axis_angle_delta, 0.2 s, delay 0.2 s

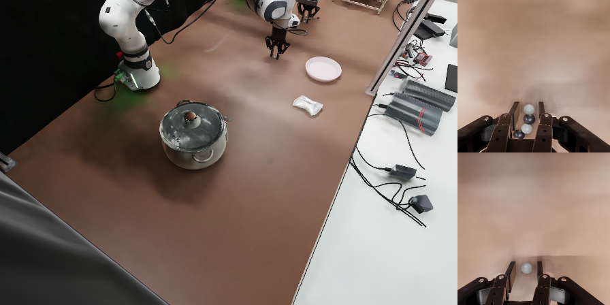R 464 1 13, 0 0 -100, 100 -4 0, 34. L 472 425 12, 0 0 -100, -100 -3 0, 32. Camera 857 -1143 855, -28 47 -84, 85 52 0

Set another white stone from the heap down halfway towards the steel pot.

right position: 0.0 0.0 0.0; gripper: 0.0
left position: 0.1 0.0 0.0; rotation: 0.77 0.41 0.49 0.1; gripper: 0.0
